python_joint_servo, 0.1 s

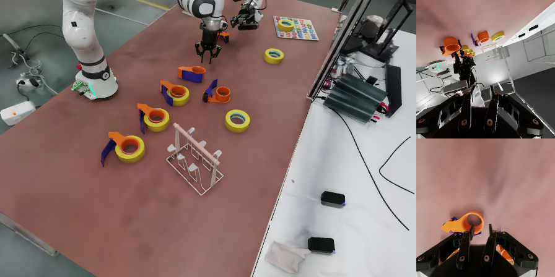R joints 45 22 3 -117 -12 131 -56, 393 -134 100, 1 -18 -98, 92 38 -6, 42. L joints -5 29 -24 -124 -109 111 -4, 478 47 247, 3 -100 0, 94 3 34, 42. Camera 851 -1134 873, -22 55 -80, 89 45 6
right.servo_j([0.780, 0.384, 0.050, -2.050, -0.215, 2.282, -0.978])
right.gripper.move(0.042)
left.servo_j([-0.081, 0.501, -0.416, -2.157, -1.897, 1.930, -0.076])
left.gripper.move(0.042)

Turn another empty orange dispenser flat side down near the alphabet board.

right.servo_j([0.780, 0.390, 0.046, -2.059, -0.217, 2.296, -0.980])
left.servo_j([-0.079, 0.495, -0.411, -2.166, -1.893, 1.925, -0.032])
